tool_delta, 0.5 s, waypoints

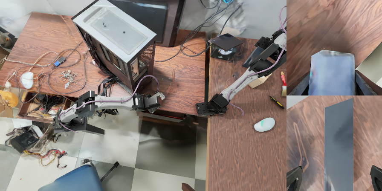R 823 833 620, 32 88 36, 75 -1 -66, 89. L 64 913 262, 40 85 33, 59 3 -80, 53. Camera 959, -1 95 32, 100 1 0

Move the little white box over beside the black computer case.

R500500498501500501501 L520496520500504496459
